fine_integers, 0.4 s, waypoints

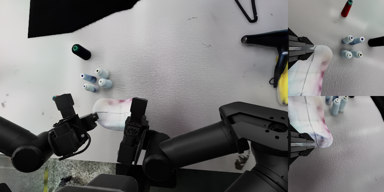R 249 -87 198, 32 4 -95, -21 -97 -11, 9. L 246 122 200, 23 10 -97, 33 -94 -2, 9. Camera 296 -200 792, 7 16 -98, 1 -99 -16
24949,-8707,19787,-30054,3554,-4926,927,24640,12164,20045,-30148,-5130,-3787,901

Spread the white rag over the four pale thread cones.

32392,-1953,25694,-30118,1897,-5197,0,29764,17893,26409,-29801,-6827,-3924,0
